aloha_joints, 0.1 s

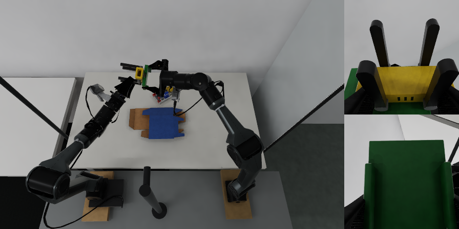R joints 30 102 -108 53 50 95, 359 83 365, 27 91 -32, -90 11 -43, 80. L joints -16 69 -34 26 -55 -92, 329 144 371, 74 -58 33, -48 -11 87, 68. Camera -160 -27 1014, 48 1 -88, 3 -100 0
[-0.287, 1.210, -0.602, 0.448, -0.966, -1.606, 0.72, 0.526, 1.783, -1.877, 0.921, 0.870, 1.653, 0.85]

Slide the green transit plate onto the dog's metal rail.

[-0.277, 1.233, -0.585, 0.438, -0.947, -1.584, 0.43, 0.521, 1.829, -1.859, 0.953, 0.856, 1.605, 0.73]
